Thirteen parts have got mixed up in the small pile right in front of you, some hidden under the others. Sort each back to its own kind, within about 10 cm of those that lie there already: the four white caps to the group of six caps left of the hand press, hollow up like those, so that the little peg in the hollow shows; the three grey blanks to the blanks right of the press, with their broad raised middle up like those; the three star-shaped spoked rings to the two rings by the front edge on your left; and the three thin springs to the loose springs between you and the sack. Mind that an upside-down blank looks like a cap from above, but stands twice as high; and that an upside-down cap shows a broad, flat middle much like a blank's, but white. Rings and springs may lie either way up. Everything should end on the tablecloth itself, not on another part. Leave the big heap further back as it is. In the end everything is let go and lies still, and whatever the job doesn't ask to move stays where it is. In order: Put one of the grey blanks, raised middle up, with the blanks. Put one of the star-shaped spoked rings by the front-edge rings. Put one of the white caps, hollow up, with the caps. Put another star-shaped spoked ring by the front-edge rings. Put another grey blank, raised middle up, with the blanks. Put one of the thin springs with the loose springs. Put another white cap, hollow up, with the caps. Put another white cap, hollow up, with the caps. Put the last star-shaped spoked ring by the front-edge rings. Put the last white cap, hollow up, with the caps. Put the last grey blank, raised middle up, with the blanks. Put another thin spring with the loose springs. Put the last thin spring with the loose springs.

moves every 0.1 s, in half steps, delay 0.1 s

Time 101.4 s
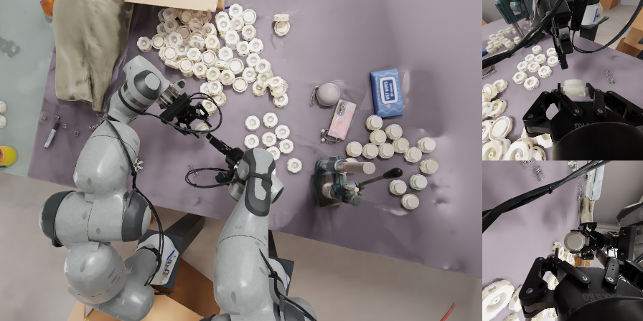C586 R457724274429541558466409523087e497602171 L450730279556559442422514439064e411626218

R445534542
R455534541
R468516530500500500460
R477512524500500500460
R487510513500500500460
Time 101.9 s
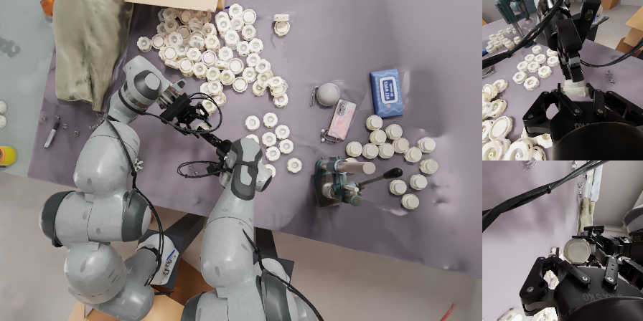C586 R447730282427539557467408522079e493608177 L450730279556559442422514439064e411626218

R494508506500500500460
R499502502501502498460
R501502503500502500460
R501502503500502500460
R499502502500500500460
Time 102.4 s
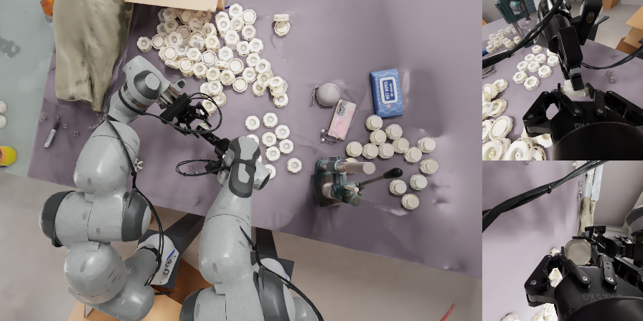C586 R446730283428539557467408522064e492609178 L450731280556559442422514439064e411626218

L501498498500500500524
L500498500500500500524
L500498500500500500524
L498500503500500500517
R511492485 L479486520500500500509
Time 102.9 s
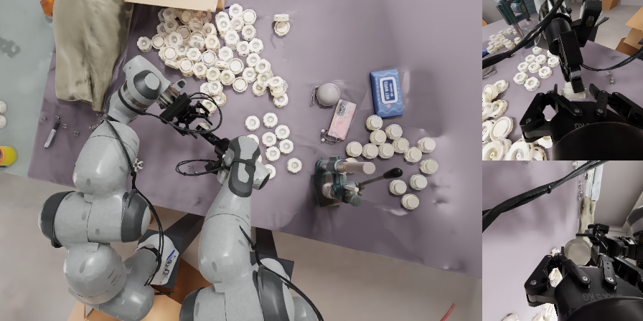C586 R445731283428539557467408522064e492609177 L451730279556559442422514439087e410626218

R522484471 L464466537
R523480465 L460460541
R517482471 L468470530
R506494485 L489494515
R502498492 L497502505
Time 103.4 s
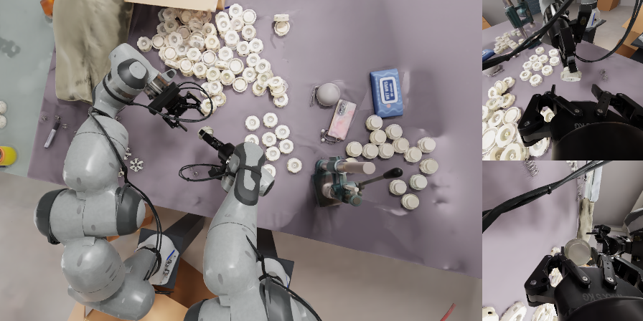C586 R449728278428539557467408522064e494606174 L444723287557558442422514439088e407628220

L497504501
hold
hold
hold
hold
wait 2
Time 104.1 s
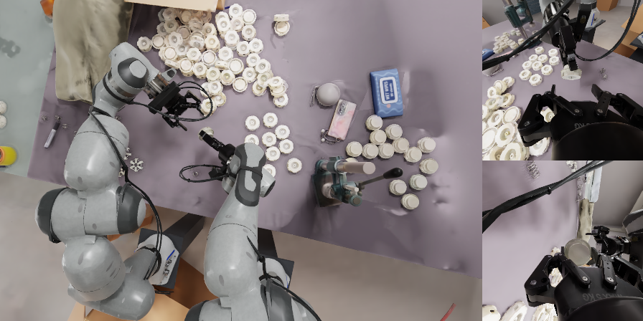C586 R450728277428539557467408522064e495605173 L444723287556559442422514439088e407629221

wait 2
R524500484496502500490
R546500465490504501490
R583496438483506502490
R600494424480508502490
R607494417477508503490
R604496417479510504490
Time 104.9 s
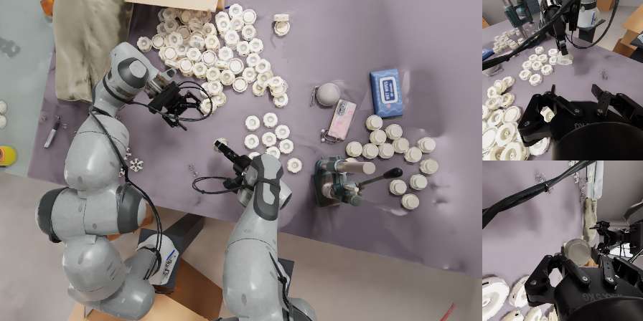C586 R470728262431546555471412537064e504598165 L444723287556559442422514439088e407629221

R603496419478510501490
R606496418478510501490
R603492419478510501490
R605494420480510502490
R604494417478510501490
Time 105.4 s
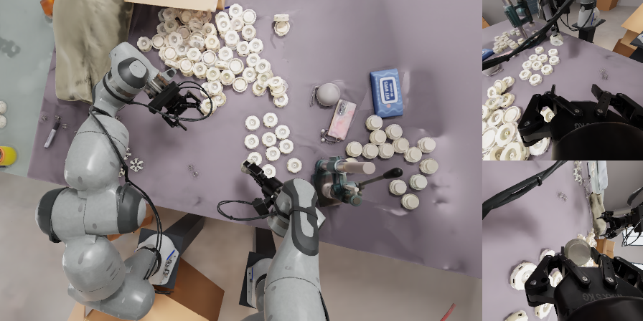C586 R495727243435555552476419554064e516591151 L444723287556559442422514439088e407629221

R604492417478510501490
R604490417478512501490
R604490415478512501490
R604490415479512500490
R602486416479512500490
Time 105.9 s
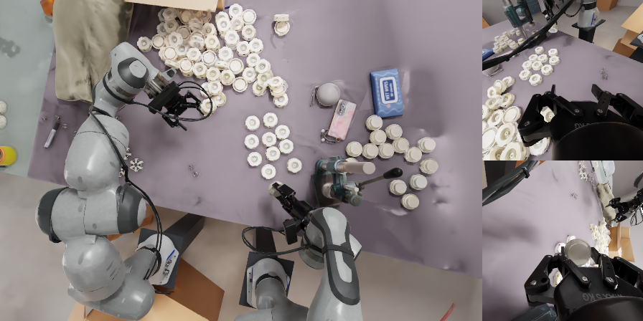C586 R522726221439564548483431571064e526588131 L444723287556559442422514439088e407629221

R600486413481514501490
R601486411481514501490e483504434
R598482412481514501490e471504446
R598480412478514501490
R596474415479514500490
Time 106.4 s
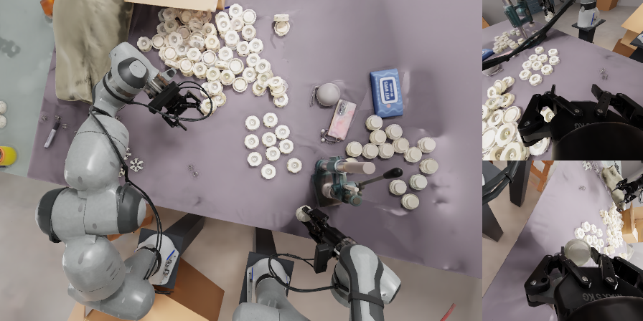C586 R548722199446572544494445583064e524589113 L444723287556559442422514439088e407629221

R595470410481514501490
R605474425479516500490
R616482441478518498490
R629496469475518499490
R634506486477520500490
